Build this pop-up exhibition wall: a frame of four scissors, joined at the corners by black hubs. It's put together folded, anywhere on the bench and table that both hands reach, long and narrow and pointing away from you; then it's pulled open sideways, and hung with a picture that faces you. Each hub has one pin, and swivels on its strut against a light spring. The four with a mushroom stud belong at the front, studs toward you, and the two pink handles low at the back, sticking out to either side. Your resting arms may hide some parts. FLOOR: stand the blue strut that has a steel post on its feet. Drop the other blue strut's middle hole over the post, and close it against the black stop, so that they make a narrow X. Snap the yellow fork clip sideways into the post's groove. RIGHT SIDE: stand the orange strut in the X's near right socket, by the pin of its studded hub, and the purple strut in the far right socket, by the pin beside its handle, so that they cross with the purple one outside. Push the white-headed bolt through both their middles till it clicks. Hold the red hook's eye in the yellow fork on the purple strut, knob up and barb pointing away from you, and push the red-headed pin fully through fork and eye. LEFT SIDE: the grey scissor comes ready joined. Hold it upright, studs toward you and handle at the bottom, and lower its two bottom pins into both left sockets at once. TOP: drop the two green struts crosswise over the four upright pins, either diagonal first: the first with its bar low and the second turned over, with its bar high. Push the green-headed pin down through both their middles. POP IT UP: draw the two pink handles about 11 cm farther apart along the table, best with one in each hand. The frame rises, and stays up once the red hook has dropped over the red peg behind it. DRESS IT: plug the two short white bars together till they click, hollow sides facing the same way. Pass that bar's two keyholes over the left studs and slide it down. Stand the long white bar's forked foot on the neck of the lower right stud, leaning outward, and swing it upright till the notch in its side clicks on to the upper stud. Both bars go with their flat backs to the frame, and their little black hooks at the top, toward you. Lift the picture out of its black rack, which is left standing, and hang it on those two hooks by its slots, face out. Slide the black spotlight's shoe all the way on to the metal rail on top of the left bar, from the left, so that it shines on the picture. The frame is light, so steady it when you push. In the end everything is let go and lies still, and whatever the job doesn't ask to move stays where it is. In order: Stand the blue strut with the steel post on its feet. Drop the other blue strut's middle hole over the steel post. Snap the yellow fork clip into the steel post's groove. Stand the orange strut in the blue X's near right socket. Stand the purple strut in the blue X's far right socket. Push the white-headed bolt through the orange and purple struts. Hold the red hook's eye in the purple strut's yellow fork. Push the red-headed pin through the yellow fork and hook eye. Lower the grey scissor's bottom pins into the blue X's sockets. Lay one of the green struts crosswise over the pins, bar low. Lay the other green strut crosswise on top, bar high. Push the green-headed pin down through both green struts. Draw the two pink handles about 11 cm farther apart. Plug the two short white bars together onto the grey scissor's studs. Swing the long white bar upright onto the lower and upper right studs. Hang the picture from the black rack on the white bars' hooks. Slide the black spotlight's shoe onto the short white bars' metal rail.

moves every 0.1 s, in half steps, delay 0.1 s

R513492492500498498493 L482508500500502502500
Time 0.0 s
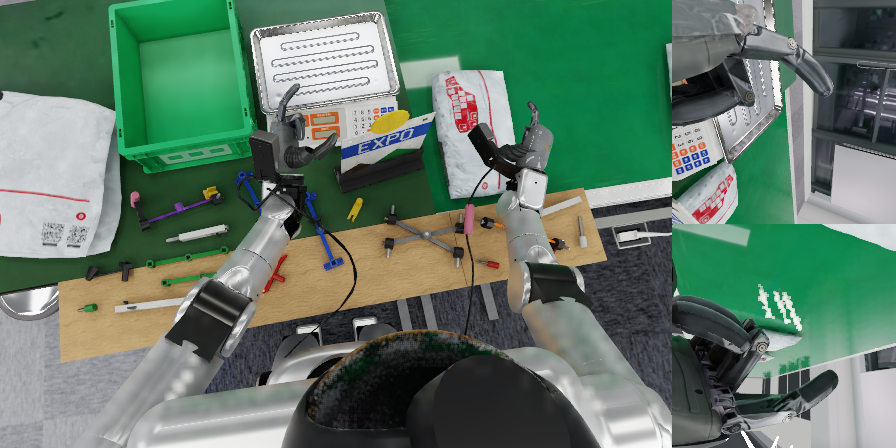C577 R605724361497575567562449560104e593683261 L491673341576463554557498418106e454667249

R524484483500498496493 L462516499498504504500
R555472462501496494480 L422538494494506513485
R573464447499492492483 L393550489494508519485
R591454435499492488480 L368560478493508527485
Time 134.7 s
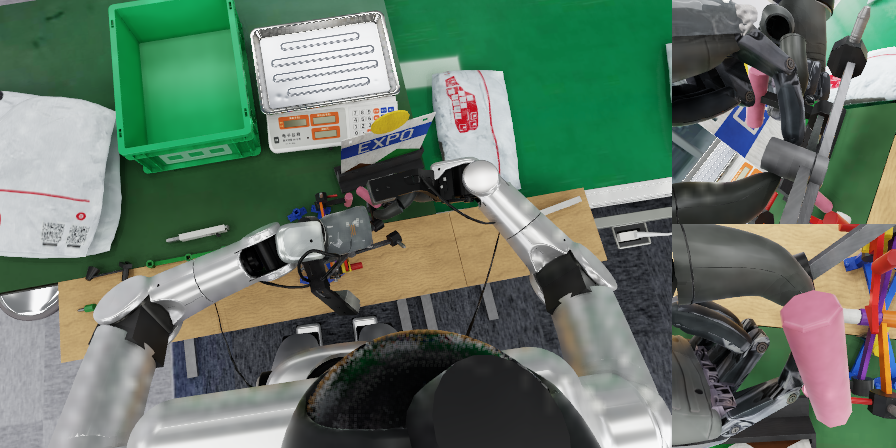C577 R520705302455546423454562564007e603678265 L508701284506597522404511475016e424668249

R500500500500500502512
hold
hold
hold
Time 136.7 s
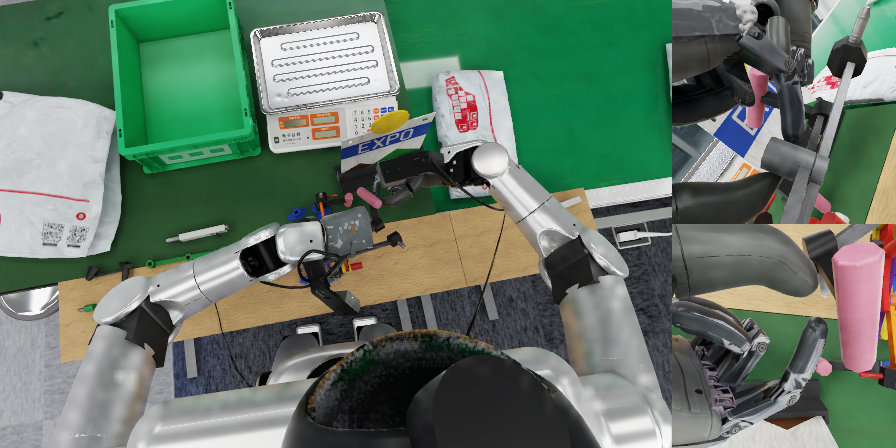C577 R524701309455545423453561563017e604672271 L508701284506597522404512475016e424668249

hold
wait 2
L490492503502490496490
L481486504505482493490
L459488503506470481490
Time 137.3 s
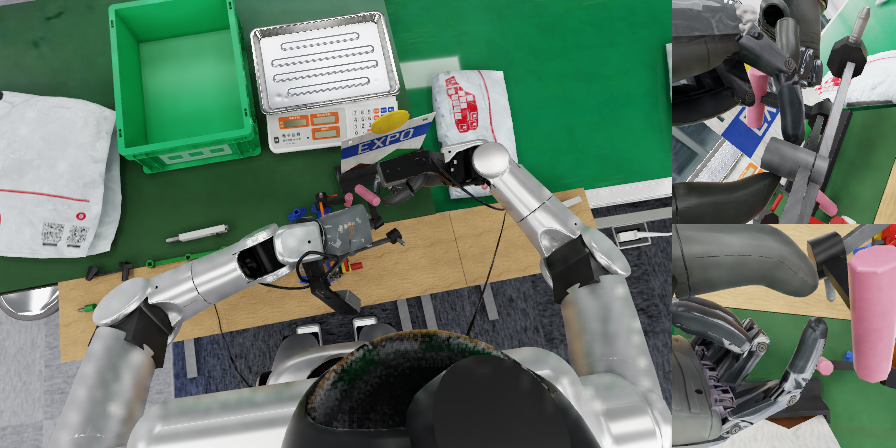C577 R524701309455545423453561563018e605671271 L507699285507597525406515469016e421670245

L445492505510458471490
L429516505504452464490
L423534503499452460490
L421556500493452459490
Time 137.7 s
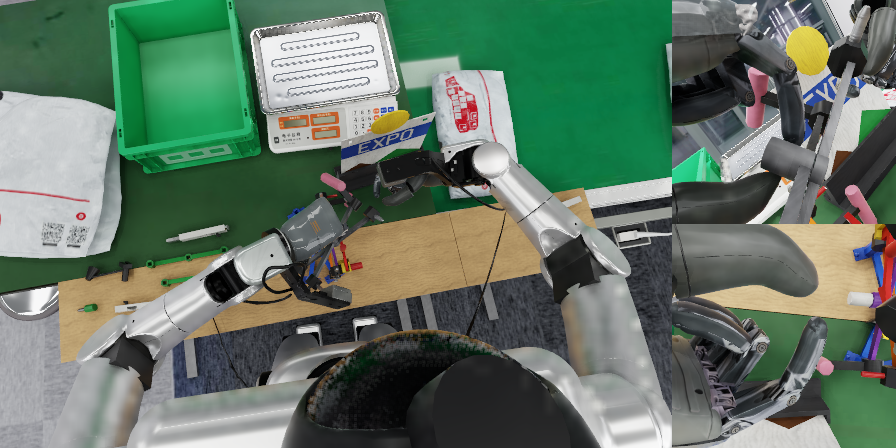C577 R524701309455545423453561563018e605671271 L494697289523590537429541443016e413678228

L428568499491454457490
L438578498485456456490
L446582497482456453490
L460580495480456453490
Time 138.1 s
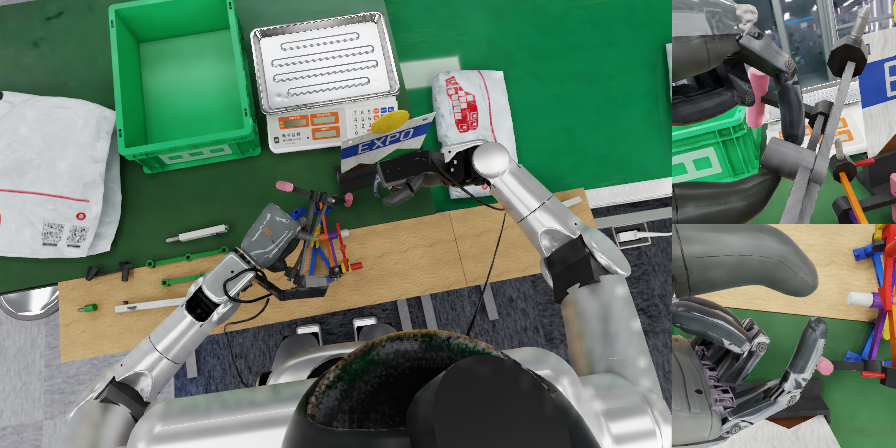C577 R524701309455545423453561563018e605671271 L481710291539582542468555423016e412683210

L472578495478458453490
L489568495477462455490
L500560496477464459490
L509542495482474470490
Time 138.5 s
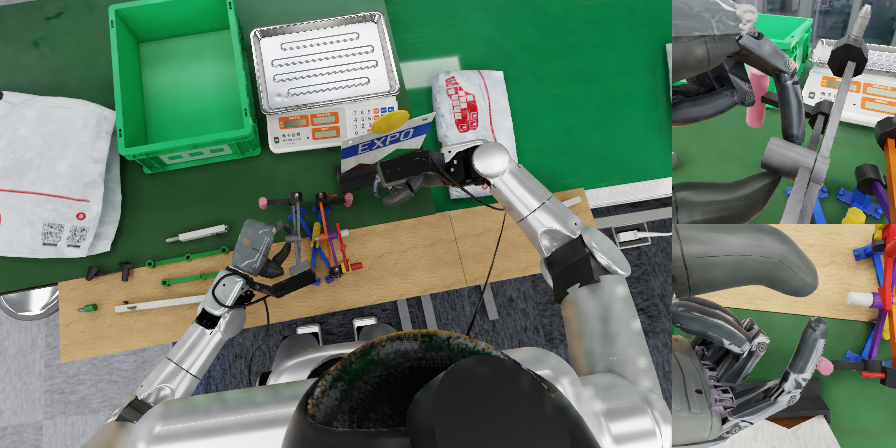C577 R524701309455545423453561563018e605671271 L477723291552573543509546412016e420686201

L511528495487484478490
L506512497493492489490
L502504496
hold
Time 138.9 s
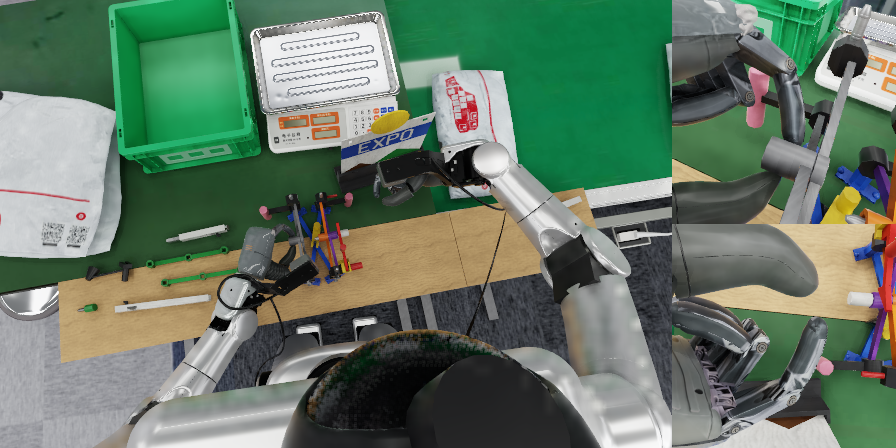C577 R524701309455545423453561563018e605671271 L478726291556571543519539410016e426687200

hold
hold
hold
hold
hold
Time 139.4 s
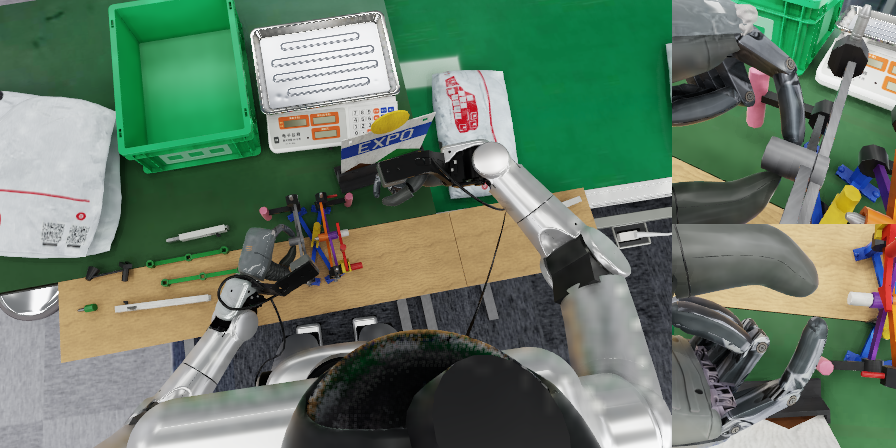C577 R524701309455545423453561563018e605671271 L478727291556571543519539410016e426687200

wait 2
L498502502
L498504502
L498506502
L500508502498500500490
L500510504
L500508504
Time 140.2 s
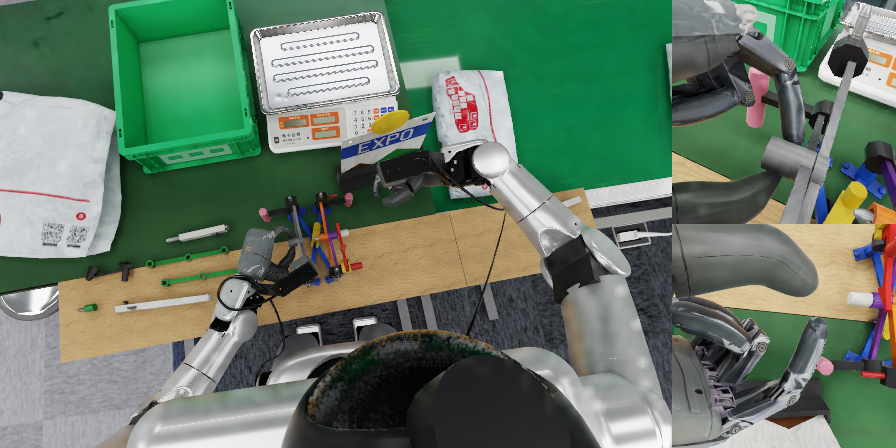C577 R524701309455545423453561563018e605671271 L478728290556572542519538410015e426687200

L500508504
L500510502
L500512502
L500512502
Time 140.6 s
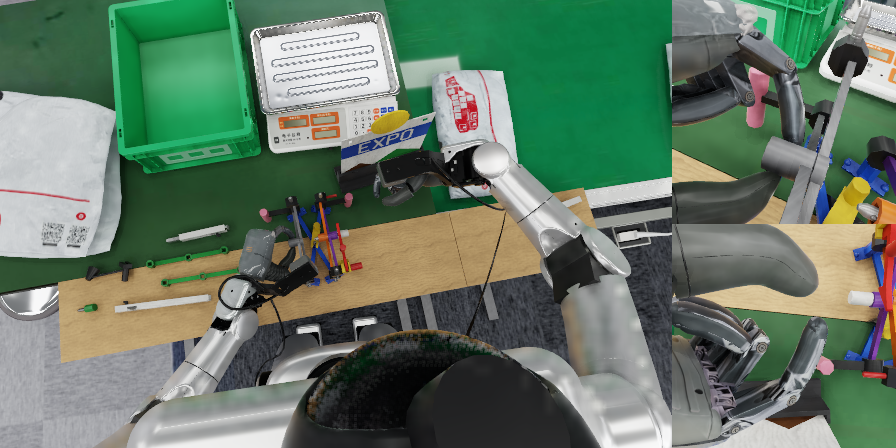C577 R524701309455545423453561563018e605671271 L477731290556572542519538410015e427687201

L502512502
L502510502
L502510502
L502512502
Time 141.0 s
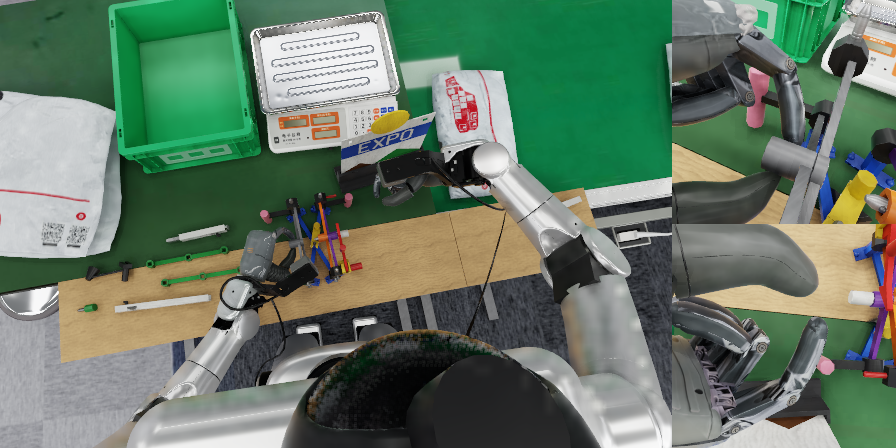C577 R524701309455545423453561563018e605671271 L477733290556572542519538410015e428687202

L500508502
L500504504
L500504504e514502500
L502502502e514502498
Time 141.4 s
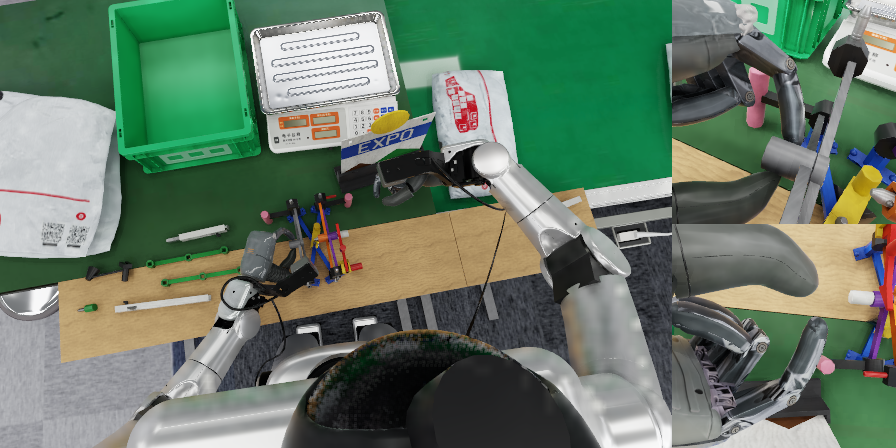C577 R524701309455545423453561563018e605671271 L477734291556572542519539410015e429687202

L504504499
L504504499
hold
hold
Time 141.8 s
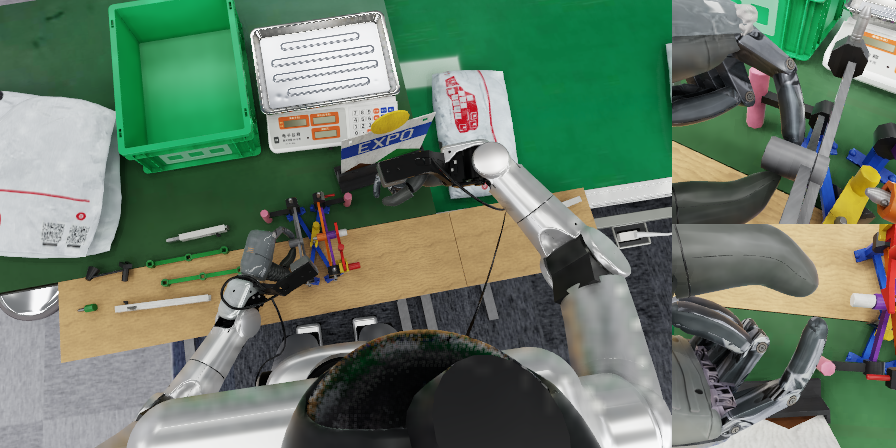C577 R524701309455545423453561563018e605671271 L477734291556571543520539410015e430688202

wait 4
L500502498500502500523
L500500498500502500523
L500500498498500500517
hold
hold
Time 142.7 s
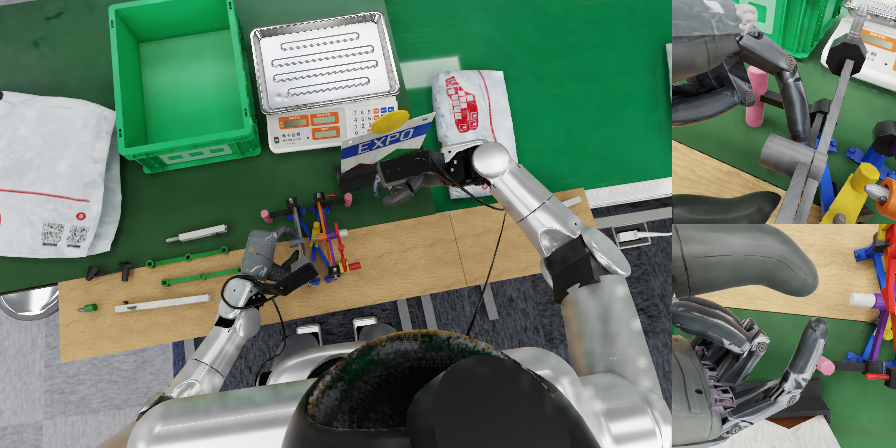C577 R524701309455545423453561563018e605671271 L478735291556572542519538410032e430688202

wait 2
L494494497
L491490495
L481480488
L474472483
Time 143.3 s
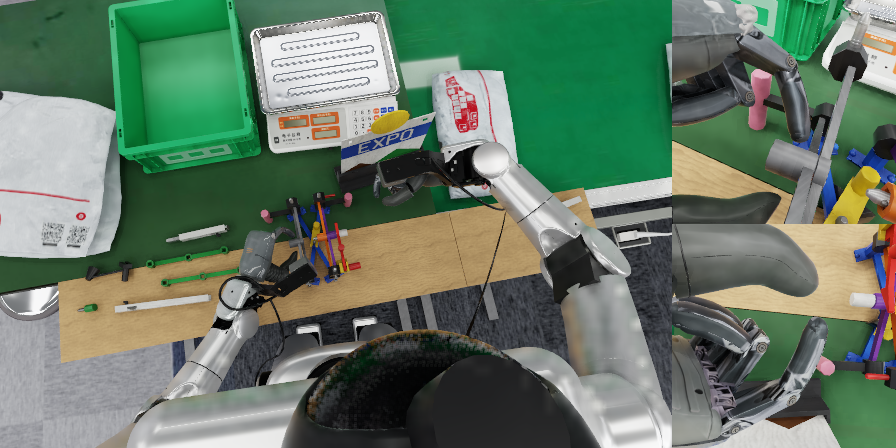C577 R524701309455545423453561563018e605671271 L476732290556571542519538410032e428687200

L474474481
L476480483
L467492488495496505500
L456504495491492511500
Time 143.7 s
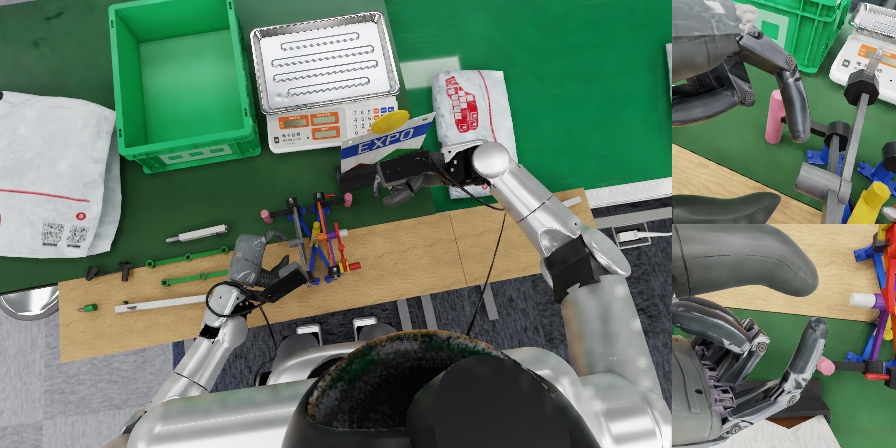C577 R524701309455545423453561563018e605671271 L471728287555573542520537409032e422686195

L426512495483486520500
L398516493476482527500
L376520491472480533500
L370520490470478535500
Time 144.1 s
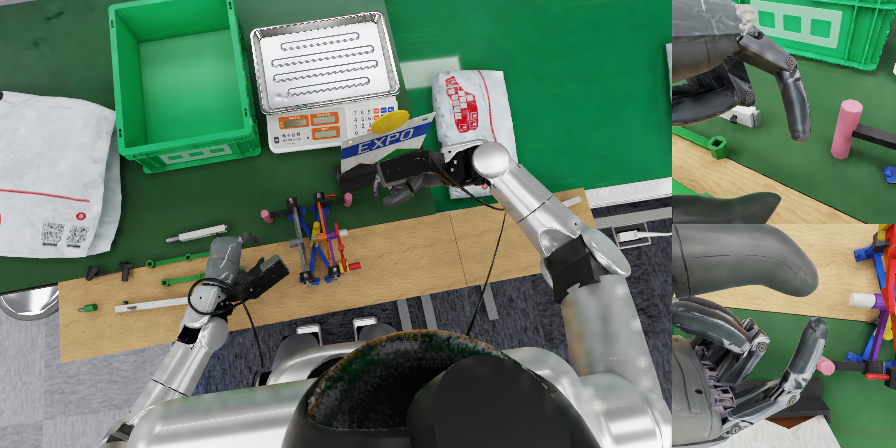C577 R524701309455545423453561563018e605671271 L455731286539585535525527407032e416684192

L368518490470476533496
L370518492470476533500
L370518492470476535500
L371514498470478535500
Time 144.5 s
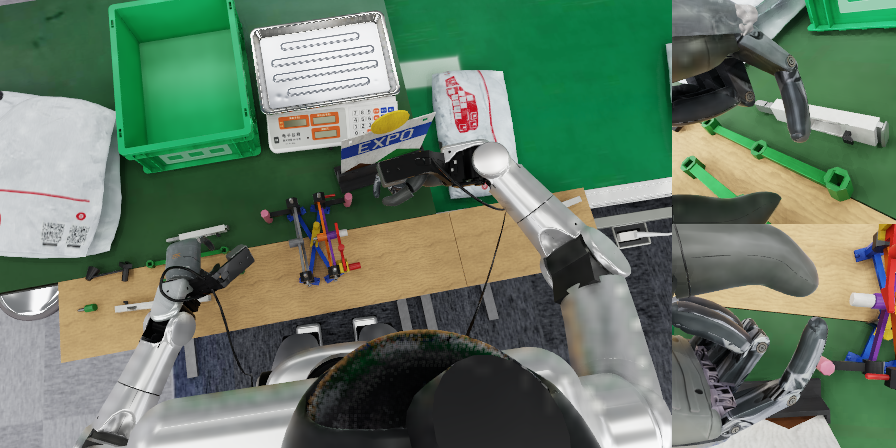C577 R524701309455545423453561563018e605671271 L428736283512598518536512408032e408681192

L375514501472478533500e501504524
L375512501474478531500e513508528
L403514498477480523500
L417510502481482522500
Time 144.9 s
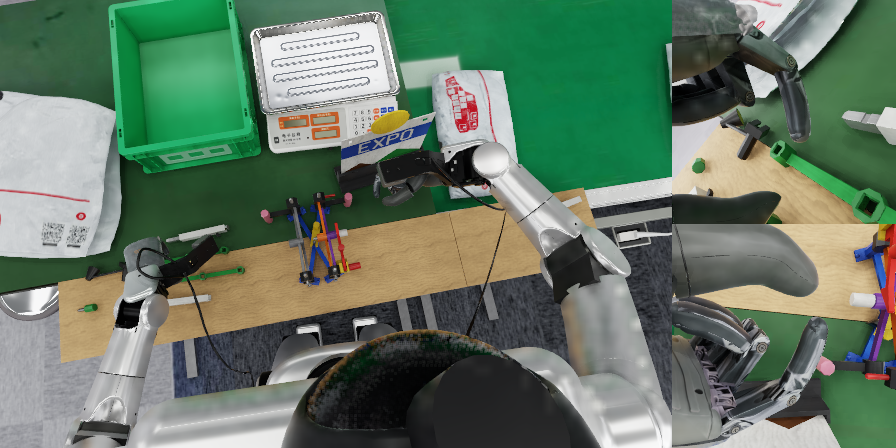C577 R524701309455545423453561563018e605671271 L402739281488599496549503413031e407681196

L443504503488488515500
L463500506493494509500e522510517
L481500504495498505500e523510509
L506502503
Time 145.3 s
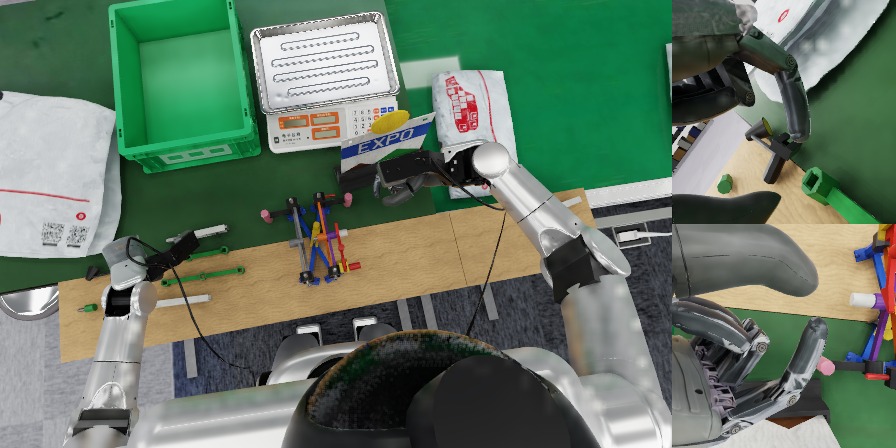C577 R524701309455545423453561563018e605671271 L391741281478597486555500417031e407682201

L504500502
hold
hold
hold
hold
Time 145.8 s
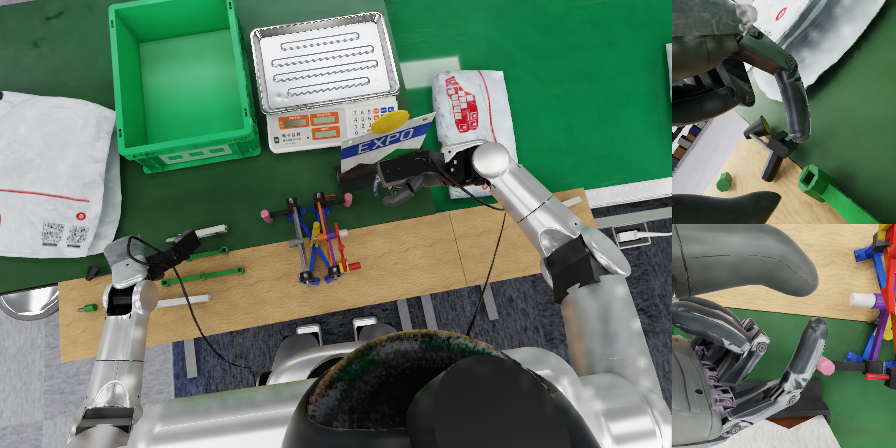C577 R524701309455545423453561563018e605671271 L391741281478597486555500417031e408682201

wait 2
L498510500
L496518498500498500500
L495530495502498500494
L493538495502498500494e530512506
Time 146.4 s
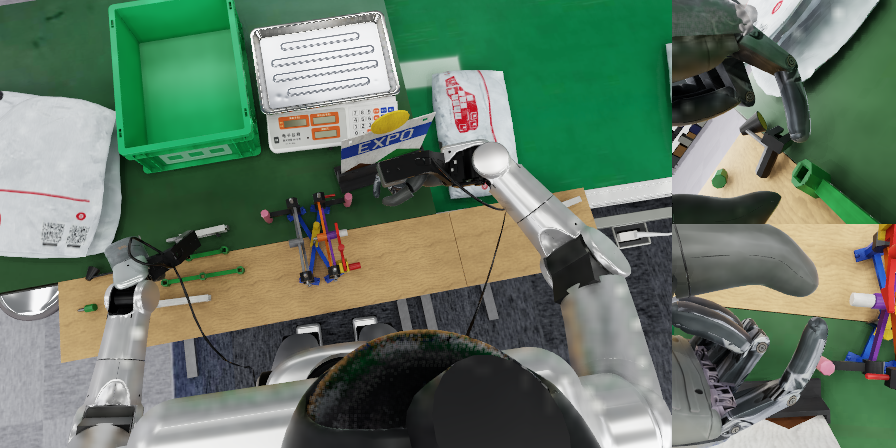C577 R524701309455545423453561563018e605671271 L391743281479597486556500417030e409682201

L493534495500500500495e533512506
L504526497
L502512500
L498504502
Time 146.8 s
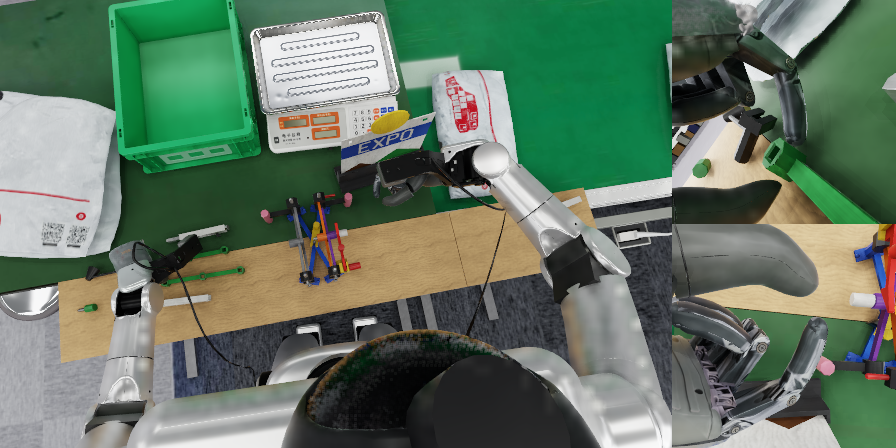C577 R524701309455545423453561563018e605671271 L390750280479597486556500417022e413684202

L498500502500500500480
L498500502500500500480e512504501
L498500502500500500486e512504501
L502500500500500500486
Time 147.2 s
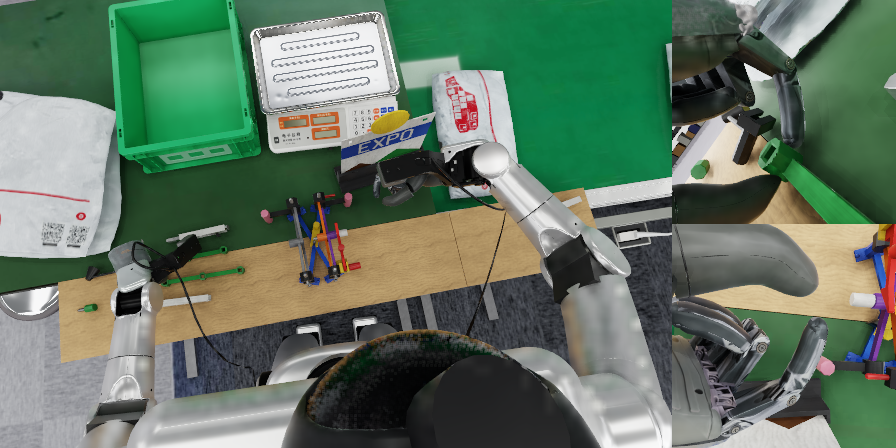C577 R524701309455545423453561563018e605671271 L389750280479597486556500417017e414684203

L500500500500500500486
L498494500
L498488500
L498472498
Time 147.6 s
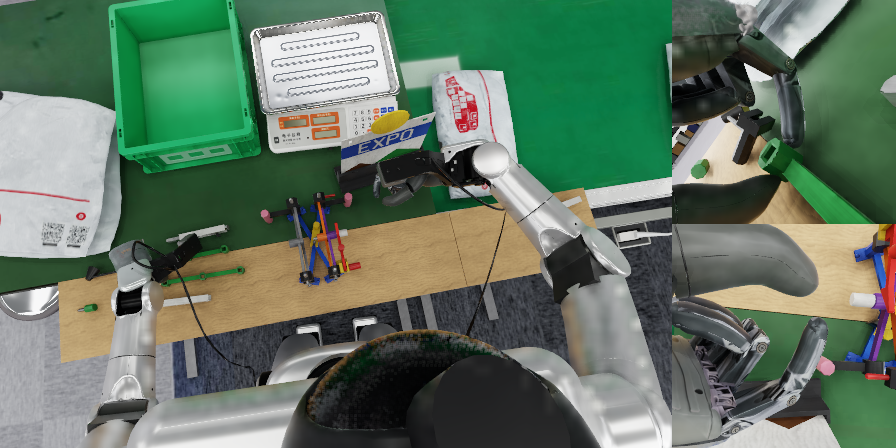C577 R524701309455545423453561563018e605671271 L390749281479597486556500417017e414684203

L497462496
L496464498e513504490
L496472498e517506492
L504488497
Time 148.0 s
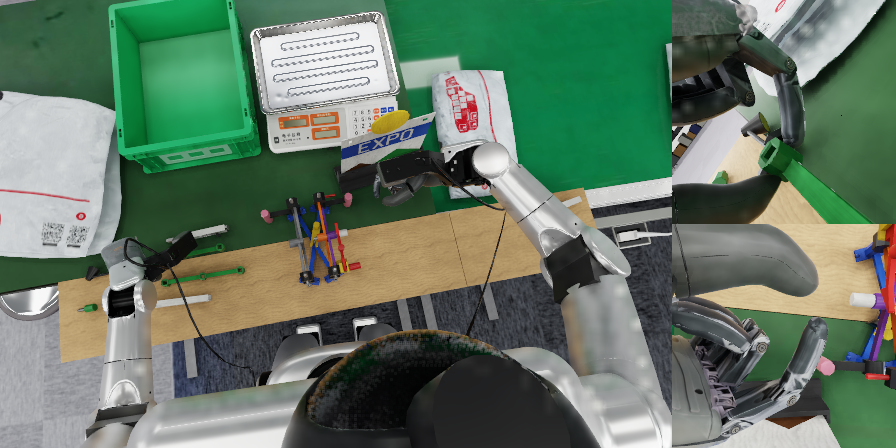C577 R524701309455545423453561563018e605671271 L389742281479597486556500417017e415684201

L500498496
L499502496
L499502496
L499502496
L497502496
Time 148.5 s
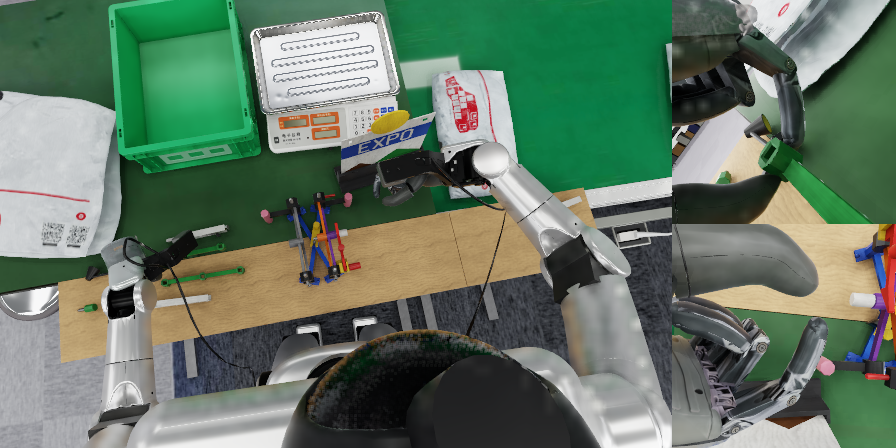C577 R524701309455545423453561563018e605671271 L390741280479597486556500417017e416685201

hold
hold
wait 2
L515492510500506500490
L530484520502510498490
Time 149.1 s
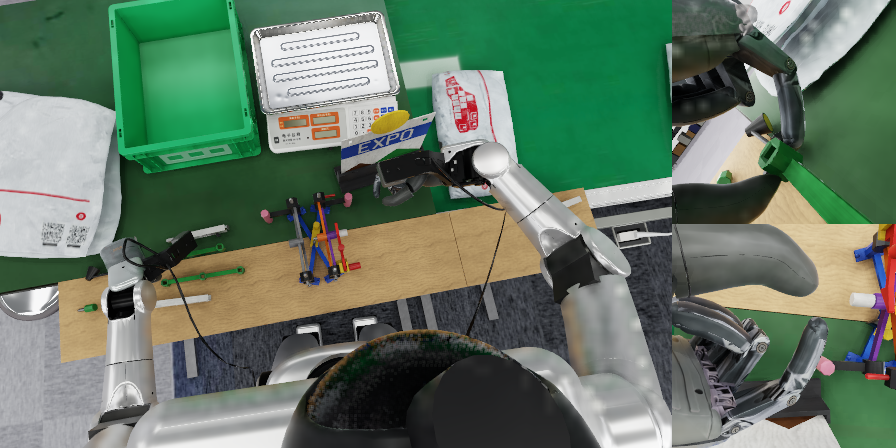C577 R524701309455545423453561563018e605671271 L390741280479597485555499417017e416685201

L563468542504522497490
L586456557505530495490
L601446565507536495490
L605444565506538497490
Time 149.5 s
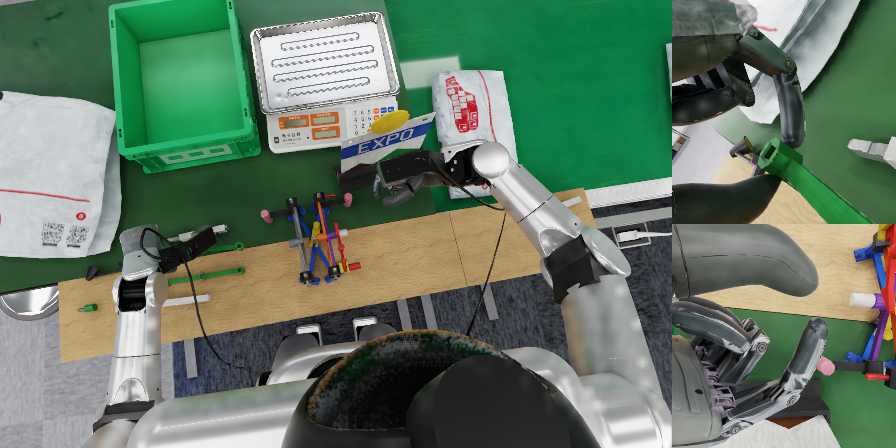C577 R524701309455545423453561563018e605671271 L407734289480598491537499407017e417685205

L611444562506540497490
L613442560506540497490
L614444556506542497490
L616446555506544499490
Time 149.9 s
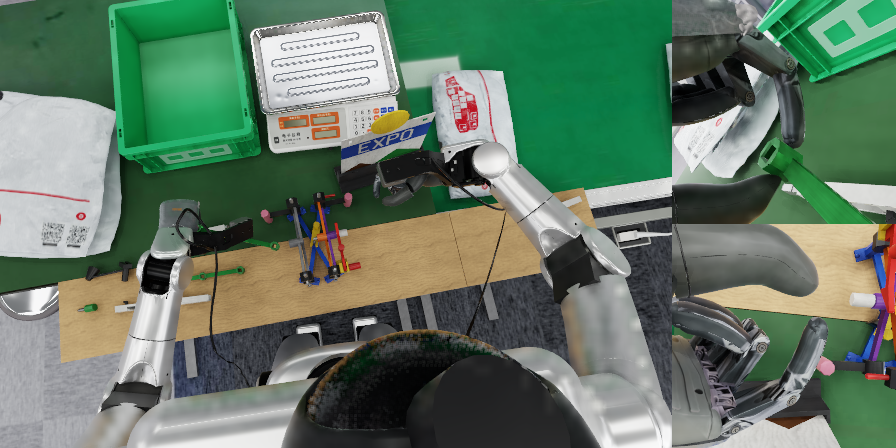C577 R524701309455545423453561563018e605671271 L428725299481598498512501401017e418684213

L619450549506546501490
L621452545506548503490e498474580
L620460539503550504490e497466586
L612464540503552508490
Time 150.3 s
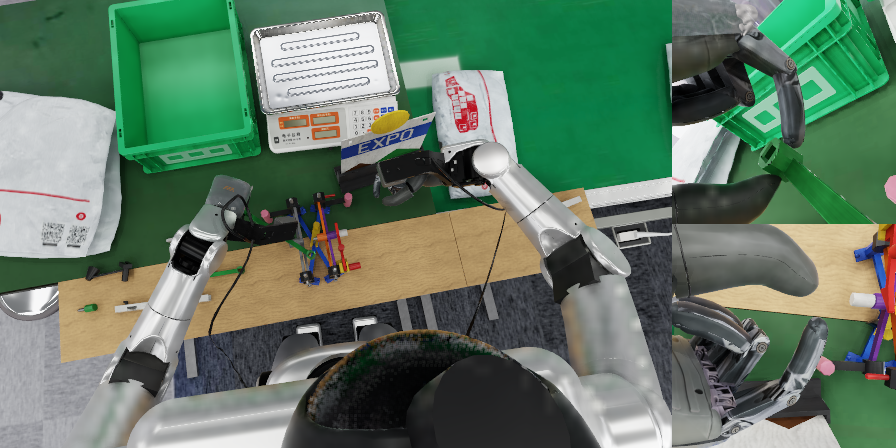C577 R524701309455545423453561563018e605671271 L457716307481598507472502404017e420680228

L601474535503548508490
L591480529505542509490
L560488519503528506490
L538492515504518502490
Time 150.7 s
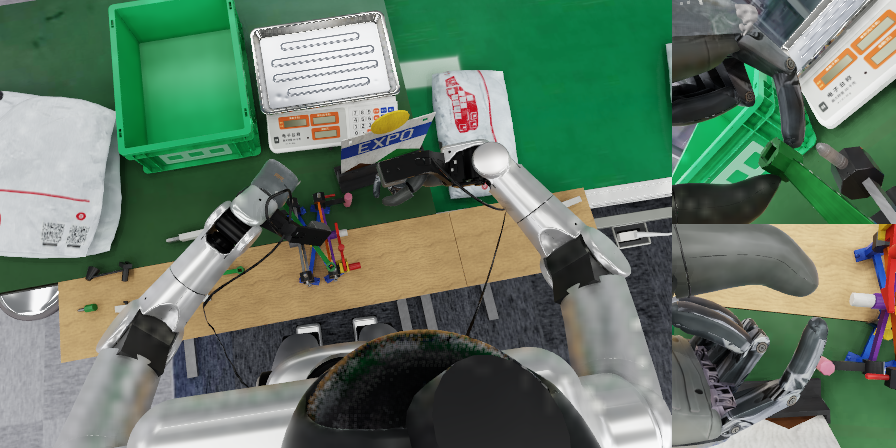C577 R524701309455545423453561563018e605671271 L474714311479597513447500415017e422675240

L515496510502508502490
L505496505
L500496504
hold
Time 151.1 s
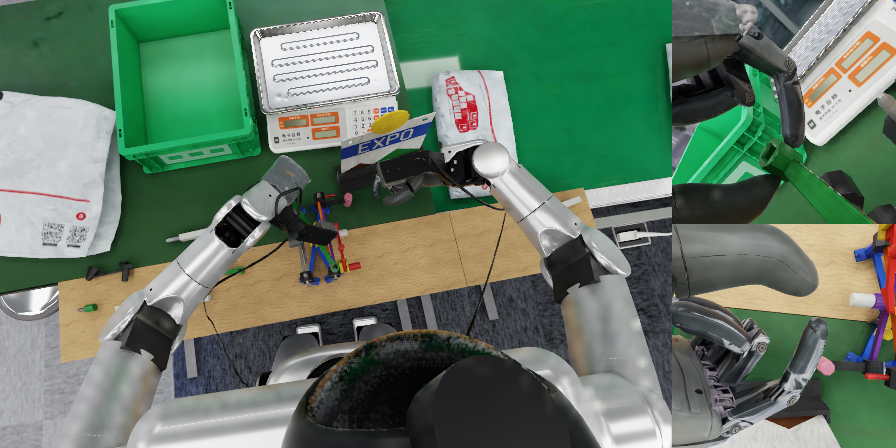C577 R524701309455545423453561563018e605671271 L477713312479597515442500418017e424673243

hold
L500498502502500500490
L500500500504500500490
L500502500506500503490
L498506498506502503490
L500510498
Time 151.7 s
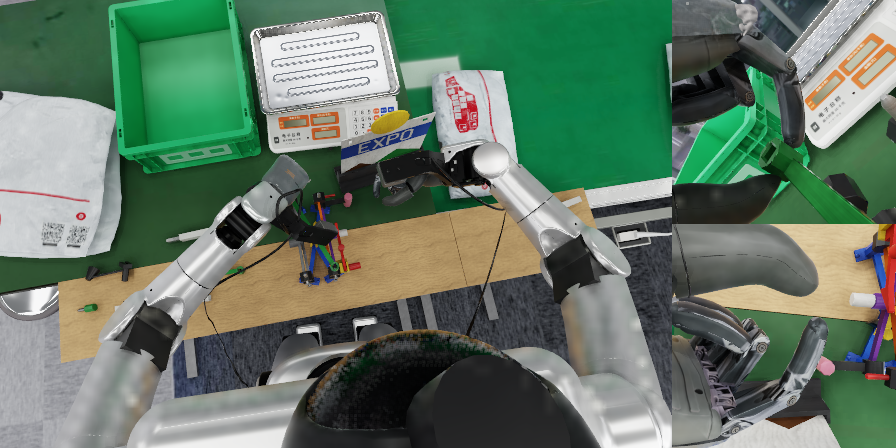C577 R524701309455545423453561563018e605671271 L477713313478596518442502418017e424673243

L498514498504500502490
L500510498
L498508500e491494505
L498508500e491494507
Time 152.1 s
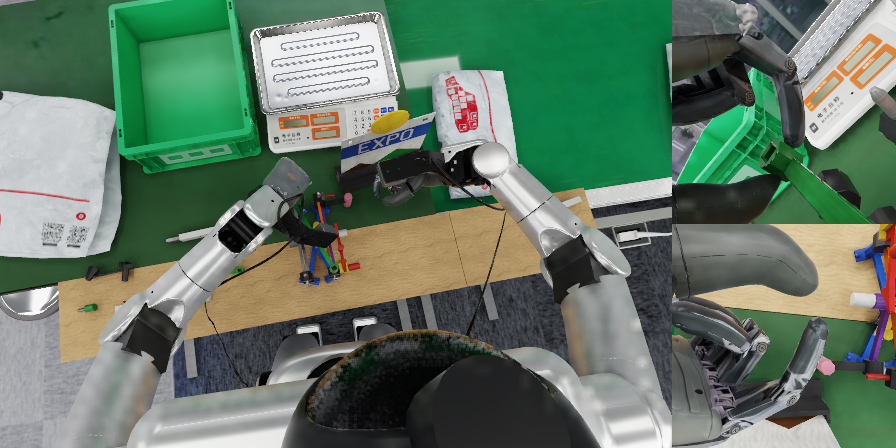C577 R524701309455545423453561563018e605671271 L478716312477596519442502419017e423673243

L496504503
L498506502
L500508502
L500510502
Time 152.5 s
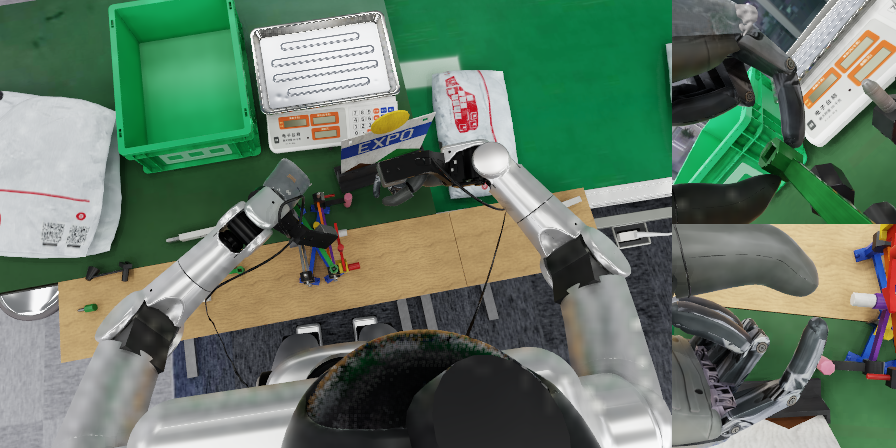C577 R524701309455545423453561563018e605671271 L477717312477595519442502419017e423673243

L500512500498500498490
L500512500
L500512500496500498490
L502512500
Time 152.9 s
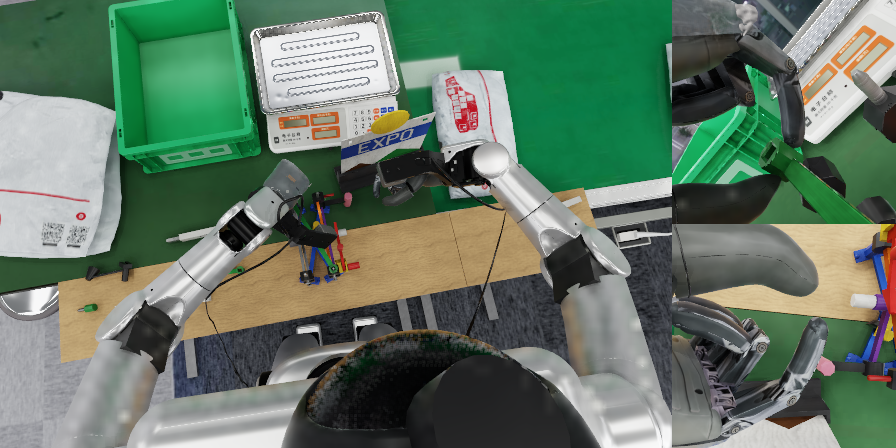C577 R524701309455545423453561563018e605671271 L477719312478596518442502419017e423673243

L502508500
L502504500498500498490
L502506500
hold
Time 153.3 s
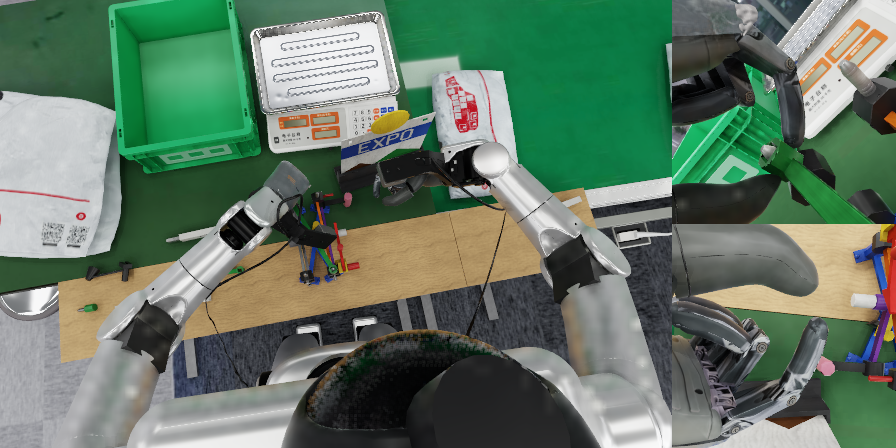C577 R524701309455545423453561563018e605671271 L477721312479596517442501419017e423673243

hold
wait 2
L500502500500500500522
L500502500500500500522
L500502498500498500515
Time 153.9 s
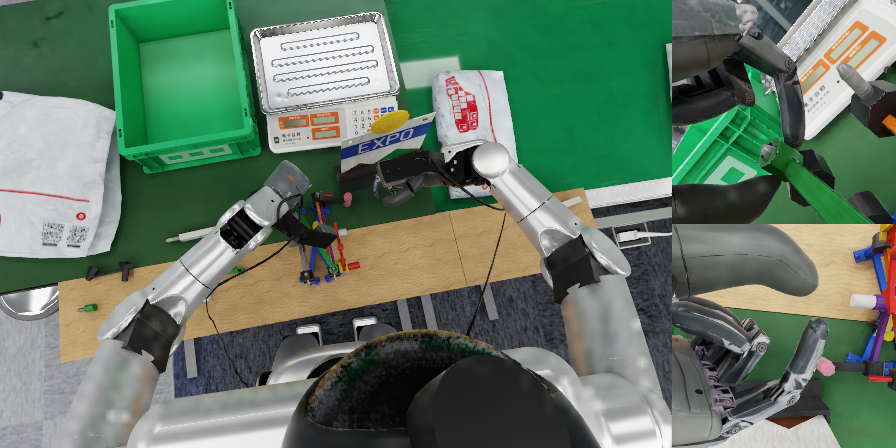C577 R524701309455545423453561563018e605671271 L477721312479596516442501419030e423673243

hold
hold
hold
hold
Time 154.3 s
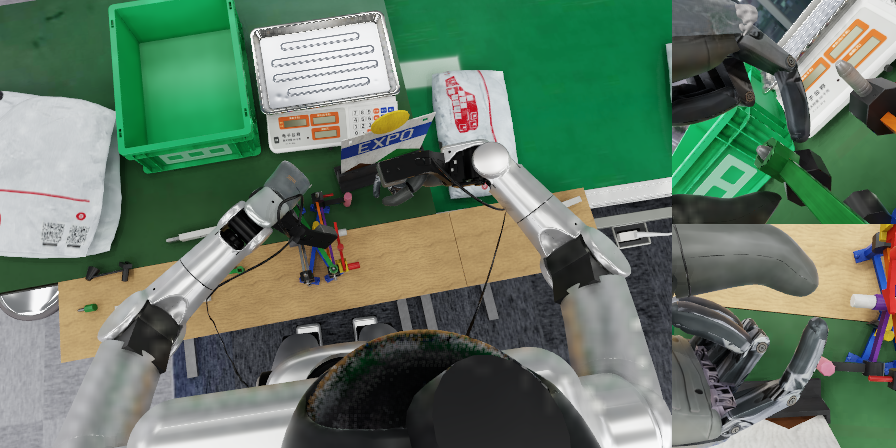C577 R524701309455545423453561563018e605671271 L477721312479596516442501419032e424673243

L502488498
L504476497
L506466497
L506460497
L493464489500492496500
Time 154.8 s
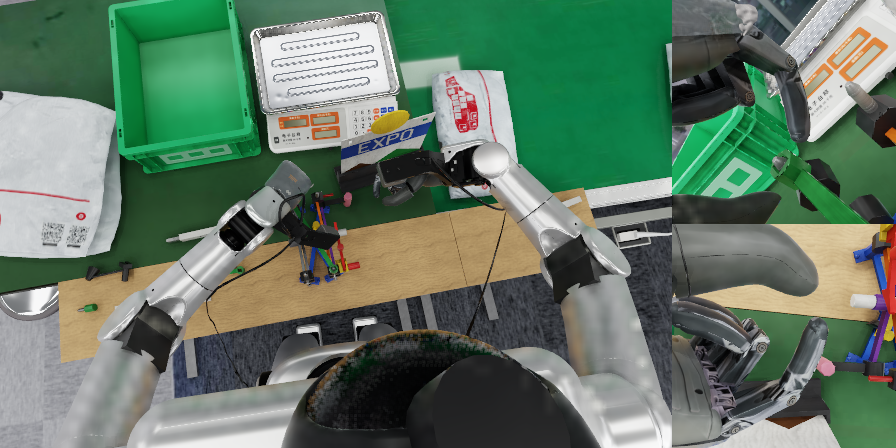C577 R524701309455545423453561563018e605671271 L478715311479597516442501418032e423674242

L480474479501484492500
L455490454497466490494
L437498436496452485494
L425526420496446485495
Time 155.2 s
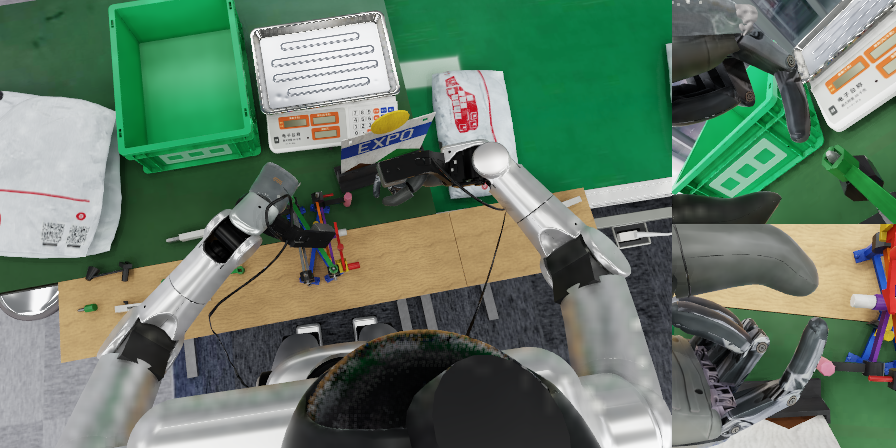C577 R524701309455545423453561563018e605671271 L472710306483598513459505409031e422678234

L418550413494444487500
L418574413491448491500
L419584418493452495500
L423588424492458499500
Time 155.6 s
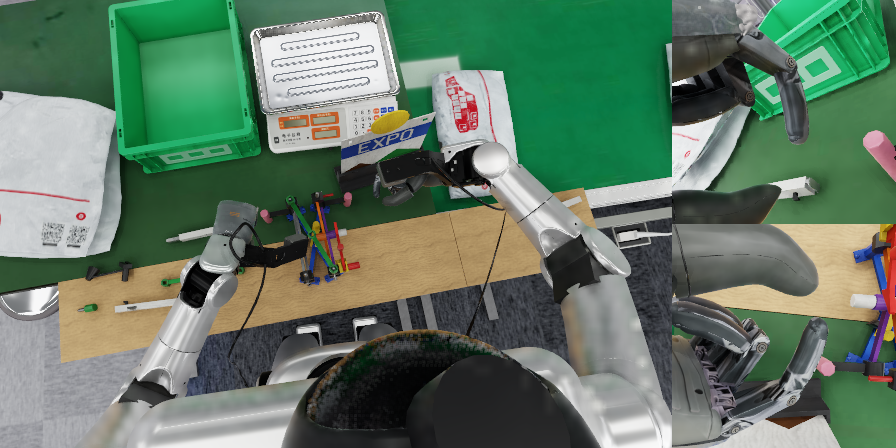C577 R524701309455545423453561563018e605671271 L452721290487599505502505400026e424686208

L428588429492462499500e532504405
L441580440494470501500e537502426
L466572445494476497500
L476548467496486500500
